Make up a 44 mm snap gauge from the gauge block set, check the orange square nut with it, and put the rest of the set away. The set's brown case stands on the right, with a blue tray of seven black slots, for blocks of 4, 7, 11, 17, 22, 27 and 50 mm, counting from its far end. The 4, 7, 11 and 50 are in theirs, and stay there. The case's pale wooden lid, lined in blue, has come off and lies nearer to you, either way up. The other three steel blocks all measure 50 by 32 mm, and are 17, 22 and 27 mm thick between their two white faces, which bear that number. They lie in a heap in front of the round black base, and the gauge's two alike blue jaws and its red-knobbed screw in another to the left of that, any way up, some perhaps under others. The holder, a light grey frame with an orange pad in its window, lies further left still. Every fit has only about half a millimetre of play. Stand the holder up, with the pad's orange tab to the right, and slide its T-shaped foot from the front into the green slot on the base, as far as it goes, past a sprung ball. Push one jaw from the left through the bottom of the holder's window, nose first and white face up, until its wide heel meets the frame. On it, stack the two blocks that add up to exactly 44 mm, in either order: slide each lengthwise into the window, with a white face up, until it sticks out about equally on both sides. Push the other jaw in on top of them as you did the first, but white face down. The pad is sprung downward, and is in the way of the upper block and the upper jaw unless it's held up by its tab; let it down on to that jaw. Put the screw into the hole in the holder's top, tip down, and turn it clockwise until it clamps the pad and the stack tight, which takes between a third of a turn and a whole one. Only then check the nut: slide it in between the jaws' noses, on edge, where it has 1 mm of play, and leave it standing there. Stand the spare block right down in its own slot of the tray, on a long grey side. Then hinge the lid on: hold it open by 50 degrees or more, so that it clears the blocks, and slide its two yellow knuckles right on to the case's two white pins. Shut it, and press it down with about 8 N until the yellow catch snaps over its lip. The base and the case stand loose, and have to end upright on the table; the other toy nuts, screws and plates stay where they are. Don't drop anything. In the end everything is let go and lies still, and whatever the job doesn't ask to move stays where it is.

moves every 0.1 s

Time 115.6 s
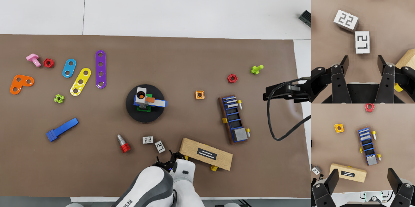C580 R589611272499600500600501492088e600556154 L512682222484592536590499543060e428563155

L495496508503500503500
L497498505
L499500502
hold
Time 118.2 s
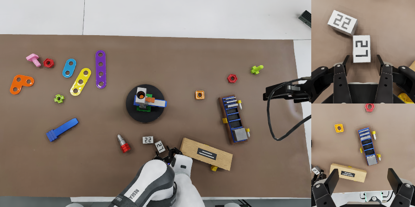C580 R589611272499600500600501492088e600556154 L510690225482591538590500543054e432565158

L498501498
L498500499
hold
L499498500
L499498500
L499498500
L499498500
L499498500
L499498500
L499498500
L499498500
L499498500
L499498500
L499498500
hold
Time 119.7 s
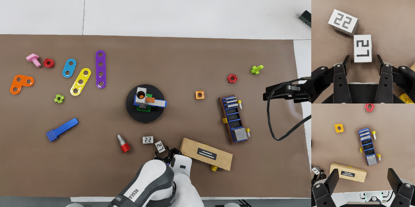C580 R589611272499600500600501492088e600556154 L510690225482591538590500543054e432565158

hold
L499499499500501500460
L499500499500501500460
L499500499500501500460
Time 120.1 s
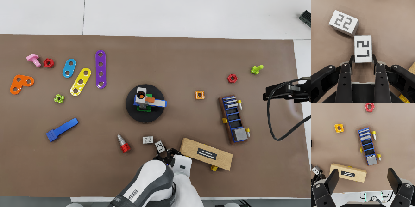C580 R589611272499600500600501492088e600556154 L510690225482591538590500543034e431565158

L500501499500501500464
L500501500499500500467
L500501500499500500467
L500501500499500500467
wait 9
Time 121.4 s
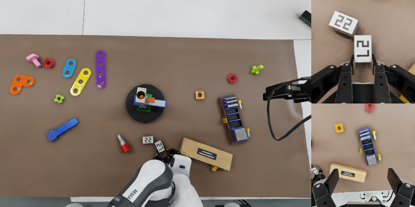C580 R589611272499600500600501492088e600556154 L510690226482591538590500543033e431565158

L501501498
L501501498
L501501498
L501501498
L501501498
L501501498
R496502500500498501460 L501498498
R492504501501495502460 L501496498
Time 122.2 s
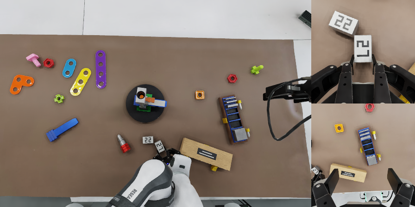C580 R589611272499600500600501492080e600556154 L510689226482591537590500543033e431565158

R480509502501489505460 L501489498
R468515503502484508468 L501483499
R453523504504476512482 L501472500
R443528504506471514493 L500461502
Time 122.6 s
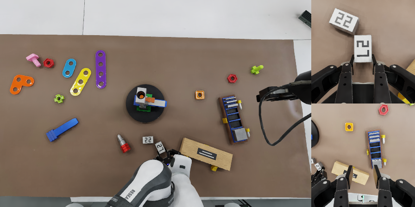C580 R580615274492600502599508510041e600556154 L510688224483592535590500543033e430564157

R433534504508465516500 L497450505502502501490
R427536503509461517500 L494443508502504502490
R424538503512460518500 L488443512500510502490
R423538504514460518500 L483446516498514502490
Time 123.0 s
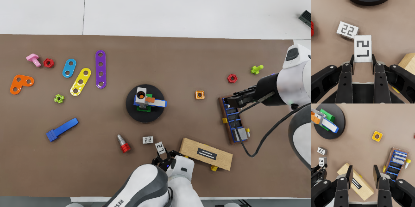C580 R558624275473596504585522548040e598556154 L509677226485593535593501537033e425561154

R423539506516460518500 L474453522496522502490
R423539506518461517500 L465459525494528503490
R423539508520462517500 L457464529493535502490
R423539508522463517500 L453467532493539500490
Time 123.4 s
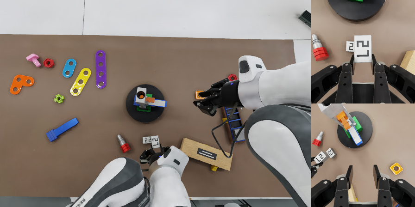C580 R535635276453588507554522581040e596557157 L501667233493595529600505507033e416558150

R426539509522466515500 L453469532494540499490
R449528507515477510500 L464475522497530499490
R451527508515479510500 L465475521498531498490
R453524508514481510500 L469475520498533498490
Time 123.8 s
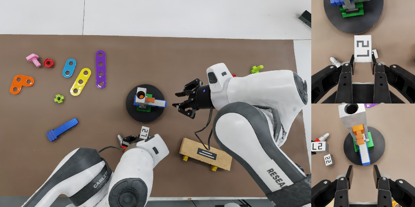C580 R518645277441581507527512596040e592559163 L489662242503597523596503472033e409556147

R464517508511487508500 L476478516499528498490
R463521508510488507500 L470476523499531497490
R466518508508491506500 L470477526500533496490
R473512508506493505500 L477480521500527497490
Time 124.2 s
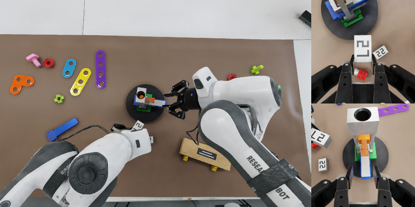C580 R509651277436577506515504599040e590561168 L480658248513598517582499442033e405556146

R475512509505495504500 L474480527501530496490
R480509509504497503500 L478481533501535495490
R482507509503498503500 L480481540501540494490
R486505508502499503500 L485483535501531496490
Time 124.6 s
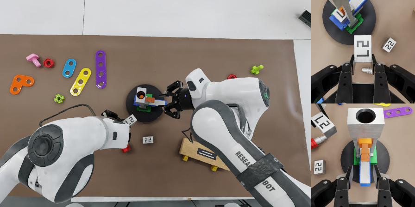C580 R505654278435576507512501599040e589562170 L471655256524596511557495418033e403556148

R489502508501499503500 L490488545502532496490
R491501508501499503500 L496494552503535495490
R492500507501499503500 L500500558503539493490
R492500507 L499505563504539493490
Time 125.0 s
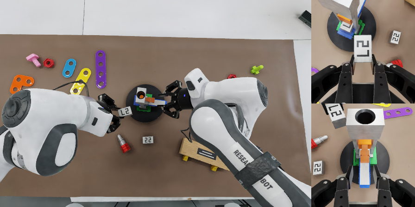C580 R504654278435576507511501599040e588563171 L467653267535594504524496403033e406558156

R492500506 L504510558504534494490
R493501506 L509514551504529495490
R495501504 L517516539502522497490
R497501502 L521517528501516498490
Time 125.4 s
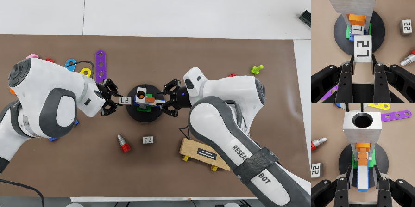C580 R502654279433574507511501599040e588563172 L467659279541591498496500400033e413563169

L524514518500510499490
L524512510500506499490
R501498499 L520507506499504500490
R501498499 L515503506
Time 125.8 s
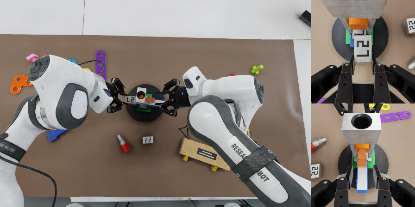C580 R502654280433574507510501599040e588564173 L471665281541591495490499401033e416566174

R502499499 L511498508
R502499499 L509496509
R502499499 L508495509
R502499499 L508495508
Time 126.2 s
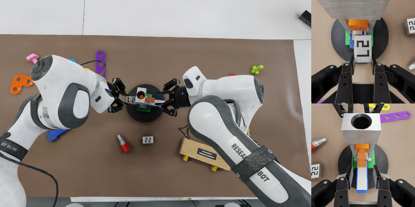C580 R502654280433574507510501599040e588564173 L472666281541591495489499401033e417567174

R502499499 L508495508
R501499498 L507496507
R501499498 L506498504
R501499498 L503499501
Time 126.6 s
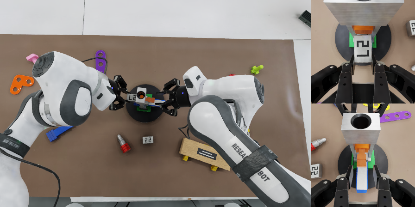C580 R502654280433574507511501599040e588564173 L473665283541591495489500401033e417568176

R501499498 L501500499
R501499498 L500500498
R501499498 L499499497
R501499498 L499499498
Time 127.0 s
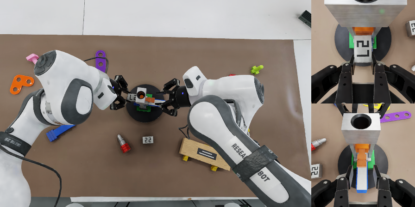C580 R502654280433574507510500599040e588564173 L474665283541591494488499401033e418568176

R501500498 L499499498
R501500498 L499499498
R501500498 L499499498
R501501498 L499499498
R501501498 L499499498
L499499498
L499499498
L499499498
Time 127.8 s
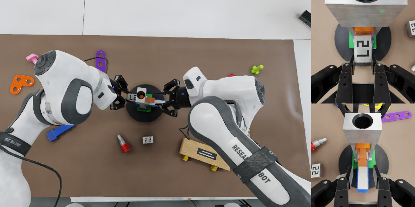C580 R502654279433574507510501599040e588563172 L474665283541591495488499401033e418568176

L499499498
L500499498
L500499498
L500499498
L499499498
L499499498
L499499498
L499499498
L499500498
hold
